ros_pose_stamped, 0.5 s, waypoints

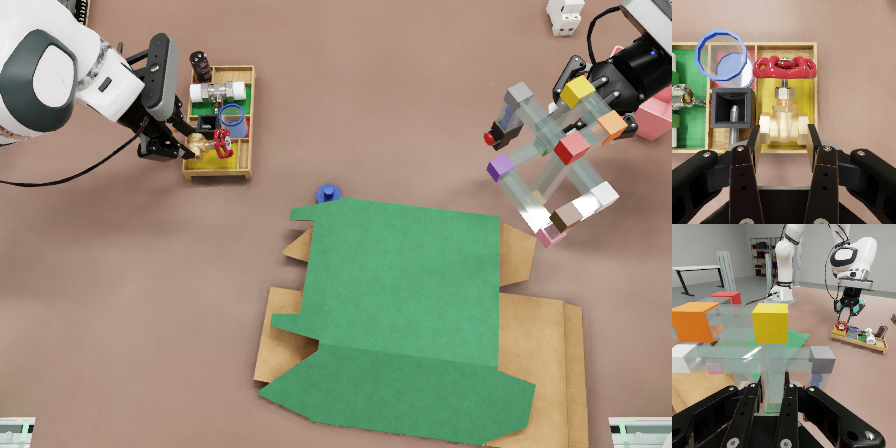R 431 -308 201, -41 80 -44, 89 46 1, 24. L 492 226 72, 1 -42 -91, -100 -2 0, 41. Camera 20 -6 834, 40 -1 -92, -1 -100 1
right_pose: {position: {x: 0.4309, y: -0.3084, z: 0.2009}, orientation: {x: -0.436, y: -0.728, z: -0.279, w: 0.450}}
right_gripper: {position: 0.0243}
left_pose: {position: {x: 0.4915, y: 0.2262, z: 0.0725}, orientation: {x: 0.698, y: -0.684, z: 0.153, w: 0.148}}
left_gripper: {position: 0.0409}

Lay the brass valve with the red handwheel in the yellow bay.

right_pose: {position: {x: 0.4310, y: -0.3083, z: 0.2009}, orientation: {x: -0.436, y: -0.727, z: -0.279, w: 0.451}}
right_gripper: {position: 0.0000}
left_pose: {position: {x: 0.4898, y: 0.2276, z: 0.0568}, orientation: {x: 0.698, y: -0.683, z: 0.154, w: 0.148}}
left_gripper: {position: 0.0005}
